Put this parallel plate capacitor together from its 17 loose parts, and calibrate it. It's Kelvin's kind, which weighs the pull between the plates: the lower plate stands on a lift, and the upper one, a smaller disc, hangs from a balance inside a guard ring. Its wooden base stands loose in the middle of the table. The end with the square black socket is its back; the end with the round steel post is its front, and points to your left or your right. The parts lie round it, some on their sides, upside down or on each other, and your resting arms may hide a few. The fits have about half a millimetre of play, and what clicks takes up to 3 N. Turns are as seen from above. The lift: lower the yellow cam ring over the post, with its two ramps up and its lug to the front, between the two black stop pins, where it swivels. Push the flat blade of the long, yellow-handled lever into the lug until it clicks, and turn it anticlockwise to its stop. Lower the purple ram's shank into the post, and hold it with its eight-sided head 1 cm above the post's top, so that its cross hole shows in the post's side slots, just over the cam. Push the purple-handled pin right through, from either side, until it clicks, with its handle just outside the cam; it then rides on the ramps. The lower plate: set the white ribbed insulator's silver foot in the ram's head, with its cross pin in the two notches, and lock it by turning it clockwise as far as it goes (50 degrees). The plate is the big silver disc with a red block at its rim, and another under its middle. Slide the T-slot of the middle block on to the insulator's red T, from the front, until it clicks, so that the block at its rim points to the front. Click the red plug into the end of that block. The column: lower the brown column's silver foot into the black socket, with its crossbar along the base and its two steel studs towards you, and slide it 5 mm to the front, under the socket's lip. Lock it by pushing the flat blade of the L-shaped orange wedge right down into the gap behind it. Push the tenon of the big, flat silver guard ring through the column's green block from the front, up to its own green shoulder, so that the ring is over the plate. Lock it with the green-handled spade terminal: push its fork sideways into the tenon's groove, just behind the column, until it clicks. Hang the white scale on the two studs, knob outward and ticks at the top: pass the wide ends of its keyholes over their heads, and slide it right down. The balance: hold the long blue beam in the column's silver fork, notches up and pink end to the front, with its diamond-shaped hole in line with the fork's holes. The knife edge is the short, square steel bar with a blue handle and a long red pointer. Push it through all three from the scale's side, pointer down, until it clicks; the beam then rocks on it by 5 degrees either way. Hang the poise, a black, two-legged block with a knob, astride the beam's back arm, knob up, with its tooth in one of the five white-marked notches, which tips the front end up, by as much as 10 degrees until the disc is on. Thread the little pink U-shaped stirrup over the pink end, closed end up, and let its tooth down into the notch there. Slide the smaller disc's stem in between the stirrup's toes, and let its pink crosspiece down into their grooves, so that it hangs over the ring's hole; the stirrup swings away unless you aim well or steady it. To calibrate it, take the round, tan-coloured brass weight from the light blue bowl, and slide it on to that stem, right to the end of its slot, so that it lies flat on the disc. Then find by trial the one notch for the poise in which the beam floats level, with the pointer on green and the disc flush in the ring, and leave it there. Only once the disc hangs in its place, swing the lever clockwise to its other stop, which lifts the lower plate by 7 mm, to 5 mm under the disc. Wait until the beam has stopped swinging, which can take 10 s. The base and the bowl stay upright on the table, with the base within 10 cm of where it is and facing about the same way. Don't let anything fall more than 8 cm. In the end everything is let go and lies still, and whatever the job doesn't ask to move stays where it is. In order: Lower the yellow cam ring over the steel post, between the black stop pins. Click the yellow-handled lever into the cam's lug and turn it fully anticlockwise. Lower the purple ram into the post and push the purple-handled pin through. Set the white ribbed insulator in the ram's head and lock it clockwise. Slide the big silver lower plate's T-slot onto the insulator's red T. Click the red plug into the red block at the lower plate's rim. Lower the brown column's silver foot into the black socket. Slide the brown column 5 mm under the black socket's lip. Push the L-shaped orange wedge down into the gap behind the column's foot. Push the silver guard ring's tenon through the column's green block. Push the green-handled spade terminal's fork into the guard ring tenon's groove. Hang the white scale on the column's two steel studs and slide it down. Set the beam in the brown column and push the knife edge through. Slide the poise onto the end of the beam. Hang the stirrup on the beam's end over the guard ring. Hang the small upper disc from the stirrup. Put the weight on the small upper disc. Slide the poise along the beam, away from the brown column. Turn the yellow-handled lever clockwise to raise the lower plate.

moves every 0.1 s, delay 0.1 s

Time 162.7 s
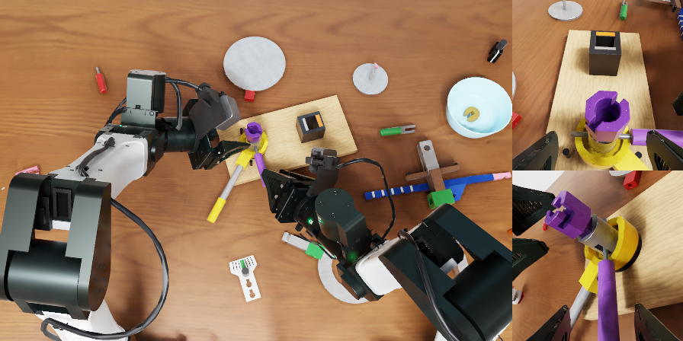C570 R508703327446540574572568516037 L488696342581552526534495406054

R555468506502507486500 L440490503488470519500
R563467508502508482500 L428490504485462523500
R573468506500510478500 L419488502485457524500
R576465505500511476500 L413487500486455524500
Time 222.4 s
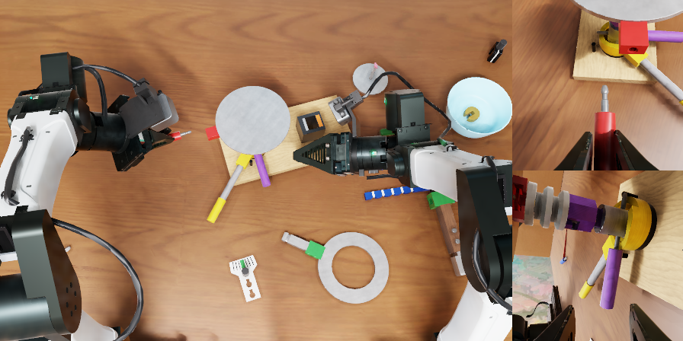C570 R514701332406533509534590526031 L463690337567571523531501405013

L515495490500503497490
L512495490500502497490
L511495490499501497490
L511495490499501497490
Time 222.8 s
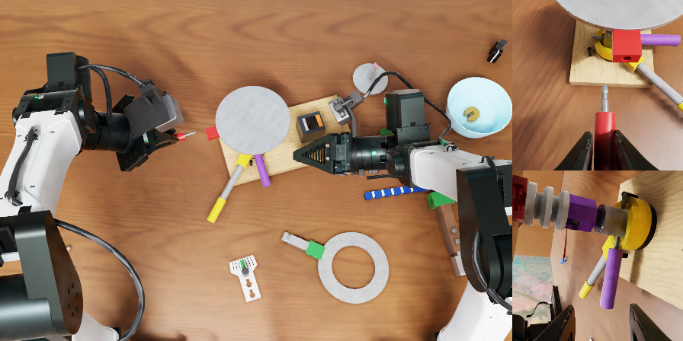C570 R514701332406533509534590526031 L464690337567571522530501405013

L511495490499501497490
L511495490499501497490
L508495493500501497490
L505497496
L503499498
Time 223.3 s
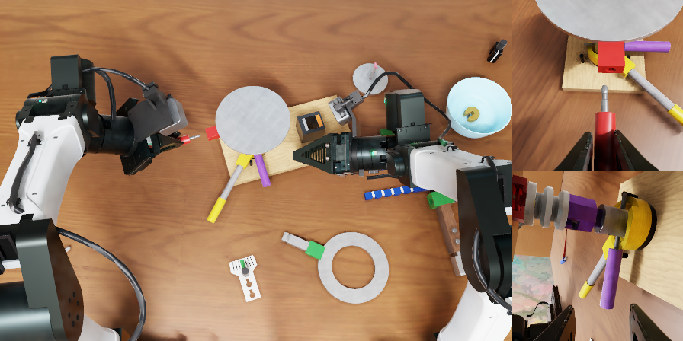C570 R514701332406533509534590526031 L466689335569569521529500404013

hold
hold
hold
hold
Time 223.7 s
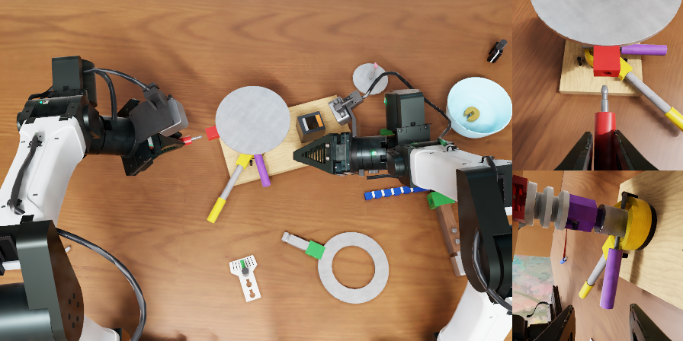C570 R514701332406533509534590526031 L467688334569569521529500404013

L501500500
L502500499500499499490
L502500499
hold
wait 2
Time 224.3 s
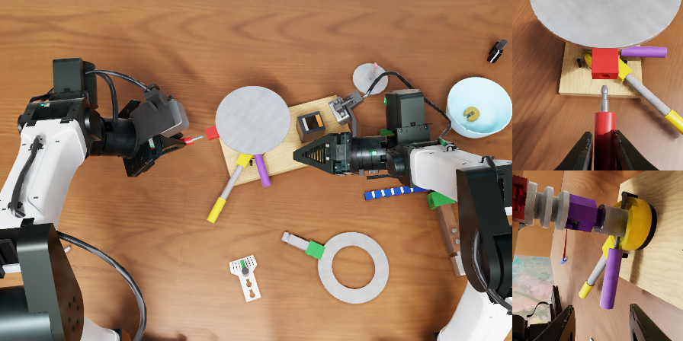C570 R514701332406533509534590526031 L467688334570568522530500405013

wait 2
L501500501
L502500501
L502500501
hold
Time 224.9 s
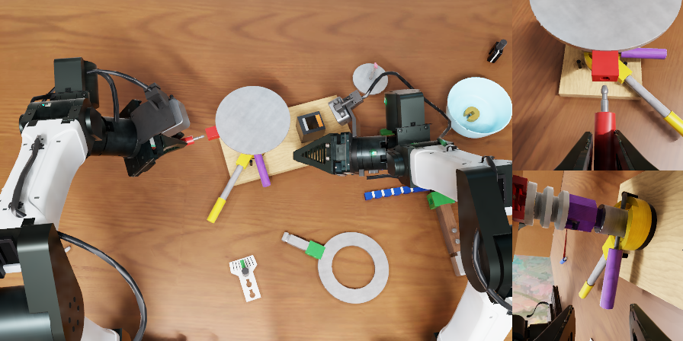C570 R514701332406533509534590526031 L468688334570568522530500405013

L501500501
hold
L501500501
hold
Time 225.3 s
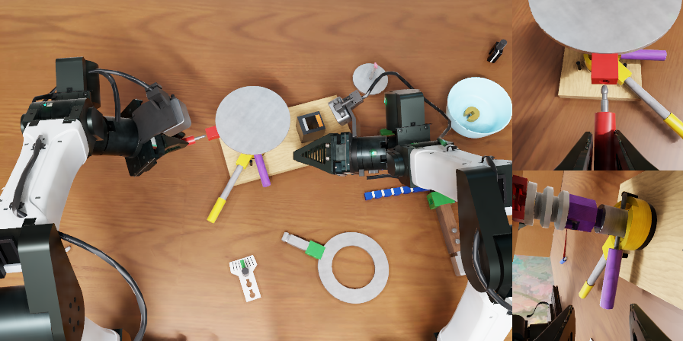C570 R514701332406533509534590526031 L468688334570568522530500405013

L501500501
hold
L501500501
hold
L501500501
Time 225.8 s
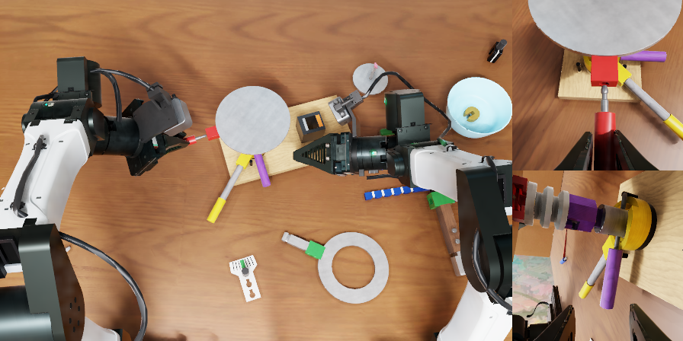C570 R514701332406533509534590526031 L469688335570568522530500405013

L501500501
L502500501
L502500501
L502501501
L502501501
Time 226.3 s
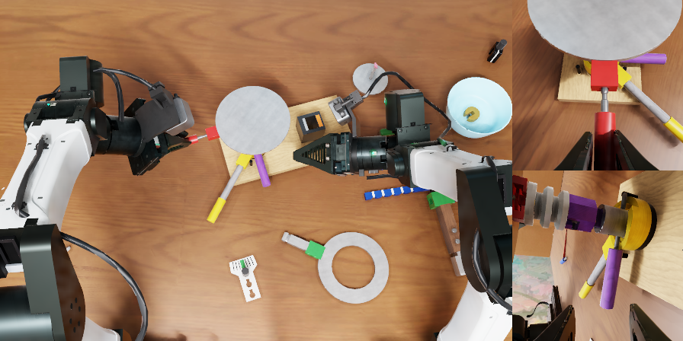C570 R514701332406533509534590526031 L470688335570568522530500405013

L502501501
hold
hold
hold
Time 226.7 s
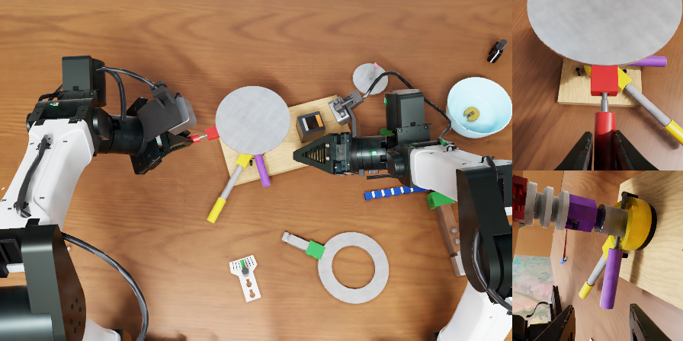C570 R514701332406533509534590526031 L470688335570568522530500405013

hold
L501501501
L503501502
L505500502
L507500502
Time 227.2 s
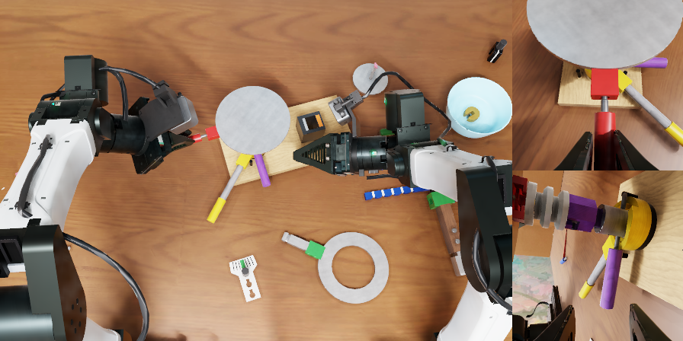C570 R514701332406533509534590526031 L471688335570568522530500405013

L506501502
L506501503
L507500503
L507500502
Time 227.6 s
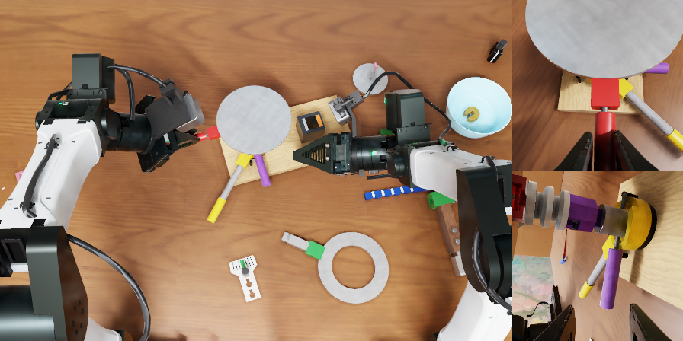C570 R514701332406533509534590526031 L474688336570568522530500405013

L504501502
L503501502
L503500501
L503500501
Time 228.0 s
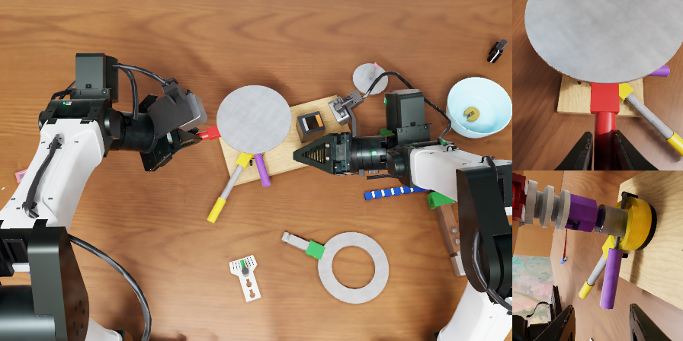C570 R514701332406533509534590526031 L474688336570568522531500405013

L503500501
L503500501
L503500501
L503500501
L503500501
L503500501
L503500501
L503500501
L503500501
L503500501500501500527
L503500501500501500527
L501500501500501500519
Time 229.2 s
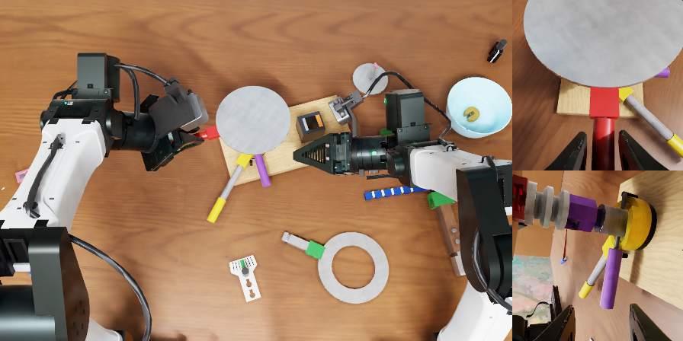C570 R514701332406533509534590526031 L476688336570568521529500404037

L495500503
L494500503
L495501502
L497502501
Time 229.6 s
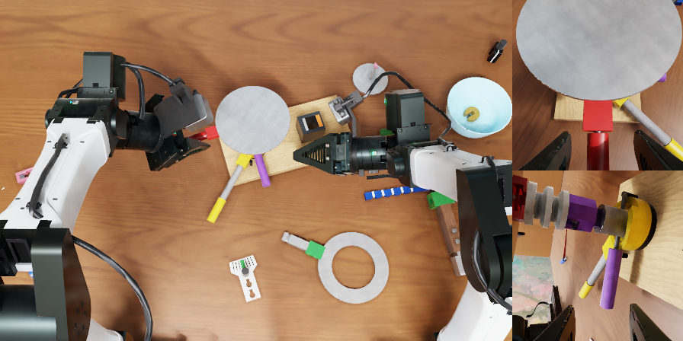C570 R514701332406533509534590526031 L476688336570568521529500404038

L497502501
L497501500
L498500500
hold
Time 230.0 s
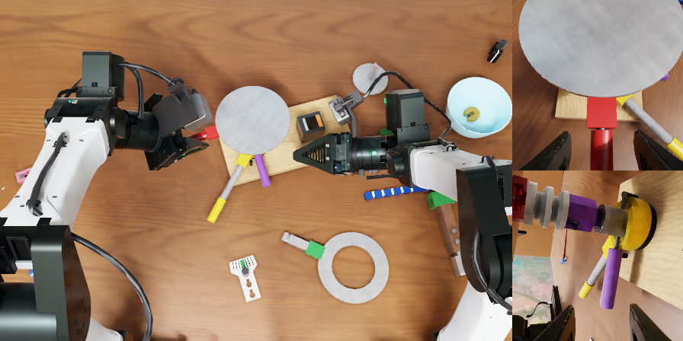C570 R514701332406533509534590526031 L475688336570568521530500404038

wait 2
R506500502502503494500 L498498500
R511502504503505488500 L497496500
R523501503506507478500 L493493499
R533496504509508469500 L490491498
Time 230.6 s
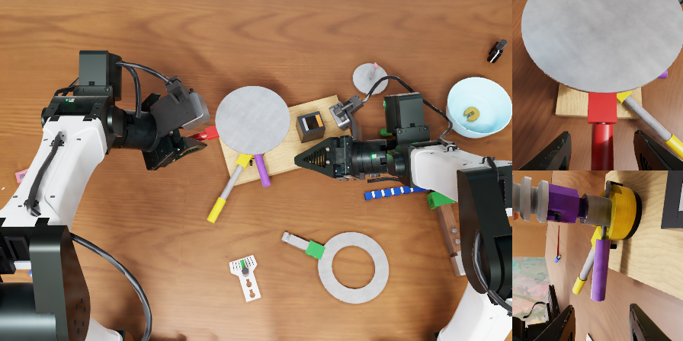C570 R516704329410543508544588518031 L474687336570569521530499405038

R550496502511506459506 L485488496501497501500
R565500501511505452506 L482484496501495502500
R579503499509502449507 L476479491497485505500
R587504496506499448500 L471474489496477509500
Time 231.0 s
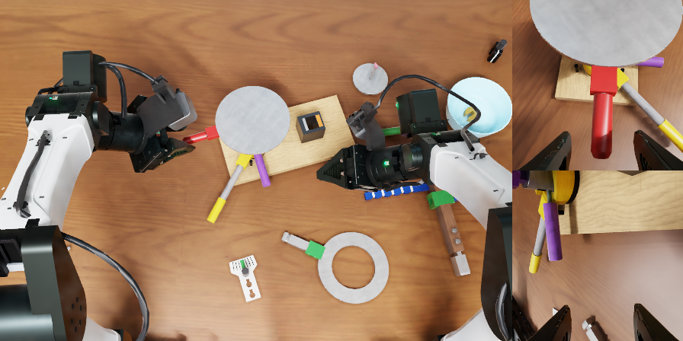C570 R535705321441581507581558513039 L467684334566572523538496408038

R590501495502496451505 L463473483493463512500
R590497493499495453500 L458480475488452512500
R587494492496494458505 L452490468486442510500
R584491490493493461500 L449495465487436507500
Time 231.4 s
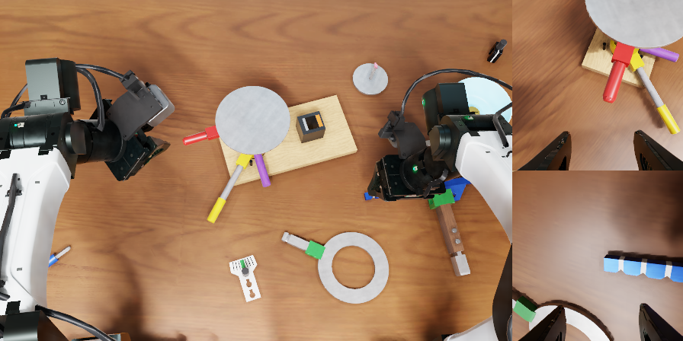C570 R556706316476597498596524514044 L458675329546579541568498427038

R575490490492494467500 L447498463491434505500
R566492489490494472500 L446499462495434503500
R549496490491496480500 L451503464497441501500
R535497494493498487500 L457505467499448500500
